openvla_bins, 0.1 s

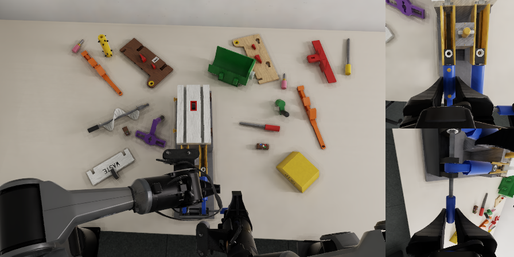R 100 204 734, 3 -22 97, -1 -97 -22, 14. L -20 152 751, -3 21 98, 100 1 3, 20. Camera 840, -1 -38 -93

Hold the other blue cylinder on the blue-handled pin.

126 128 128 132 128 129 27 128 128 128 128 128 128 14
